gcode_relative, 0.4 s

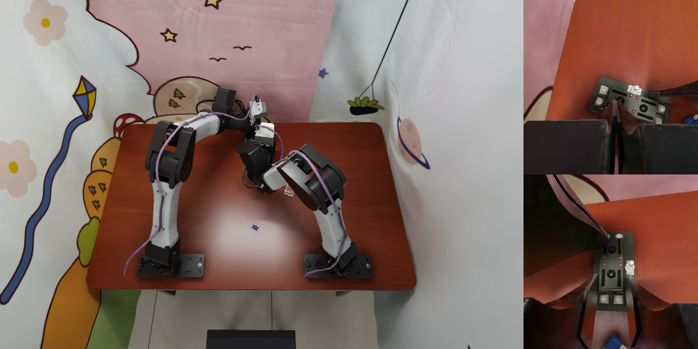R 412 -36 33, 93 -15 -34, -16 -99 1, 28. L 455 -30 51, 12 -89 -45, -99 -14 2, 0. Camera -179 -43 970, 46 2 -89, 1 -100 -2

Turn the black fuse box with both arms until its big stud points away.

T1 G91 G1 X1.5 Y1.0 Z1.3 A0.5 B-0.6 C-0.2 S15.8
T2 G91 G1 X2.0 Y-0.7 Z-5.1 A0.0 B-0.8 C-0.1 S0.4
